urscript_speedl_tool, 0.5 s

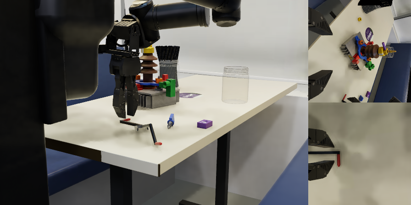R -86 263 1088, 0 100 2, 64 -2 77, 32. L -310 95 1374, 79 61 5, 7 0 -100, 84. Camera 297, 0 21 98, 100 0 0

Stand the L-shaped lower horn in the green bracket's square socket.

speedl(in_tool([-0.002, 0.000, 0.030, 0.00, -0.01, 0.01]), a=5) # right
rq_move(255) # right
speedl(in_tool([0.000, 0.000, 0.000, 0.00, 0.00, 0.00]), a=5) # left
rq_move(53) # left
